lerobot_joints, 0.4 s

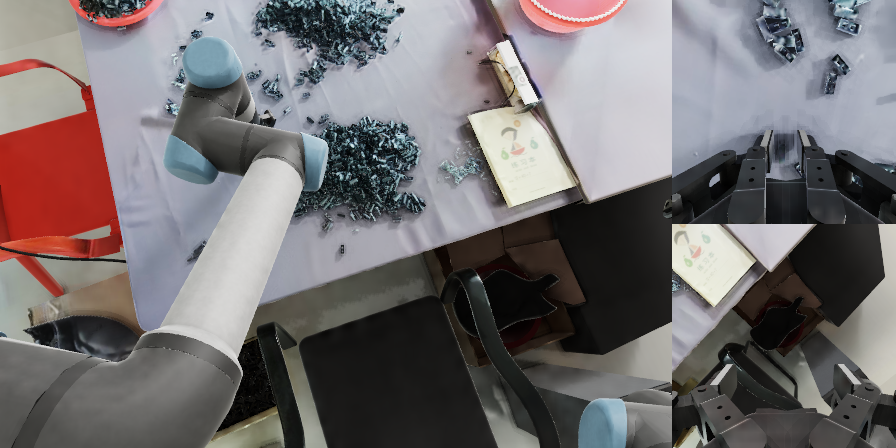R joints -203 -117 117 -89 -91 19, 320 -391 301, -3 -1 -100, -66 -75 2, 85. L joints -208 -45 76 -121 -90 -45, 710 171 23, 0 0 -100, 30 -95 0, 22. Camera 316 99 834, 23 -6 -97, -26 -96 0
{"right_j1.pos": -203.1, "right_j2.pos": -117.4, "right_j3.pos": 117.0, "right_j4.pos": -88.6, "right_j5.pos": -91.0, "right_j6.pos": 18.7, "right_grip.pos": 100, "left_j1.pos": -208.2, "left_j2.pos": -45.3, "left_j3.pos": 76.5, "left_j4.pos": -121.1, "left_j5.pos": -90.2, "left_j6.pos": -45.4, "left_grip.pos": 26}

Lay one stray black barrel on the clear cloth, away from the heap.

{"right_j1.pos": -203.1, "right_j2.pos": -117.4, "right_j3.pos": 117.0, "right_j4.pos": -88.6, "right_j5.pos": -91.0, "right_j6.pos": 18.7, "right_grip.pos": 100, "left_j1.pos": -208.2, "left_j2.pos": -45.3, "left_j3.pos": 76.8, "left_j4.pos": -121.3, "left_j5.pos": -90.2, "left_j6.pos": -44.8, "left_grip.pos": 0}
